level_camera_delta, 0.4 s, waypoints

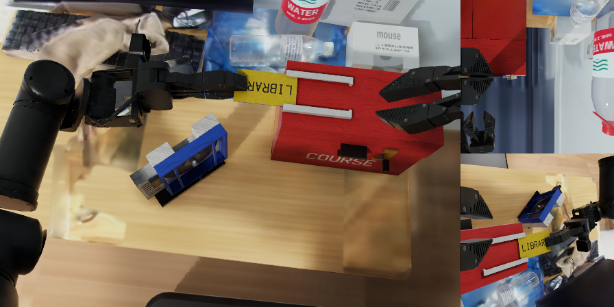R 224 514 252, -62 77 18, 28 0 96, 28. L 16 632 350, 100 0 2, 0 -100 0, 3. Camera 835, 0 94 33, 100 0 0

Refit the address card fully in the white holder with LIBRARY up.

R500500500500500500501 L540500493500501500497
